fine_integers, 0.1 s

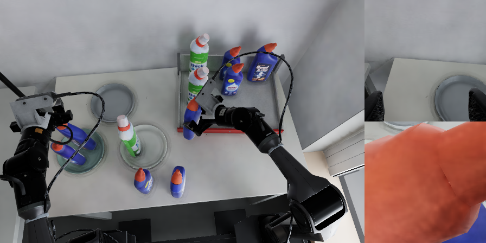R 359 -55 208, 38 56 -74, 80 -59 -4, 89. L 355 353 346, 87 14 -47, 16 -99 0, 65. Camera 18 12 974, 39 -3 -92, -8 -100 0
35926,-5458,20782,-23567,-11667,-8902,8912,35456,35255,34574,-26159,-2133,-15759,6512

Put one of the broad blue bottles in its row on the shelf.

38016,-9277,20238,-24937,-10197,-9548,6444,35473,35263,34554,-26169,-2143,-15753,6648
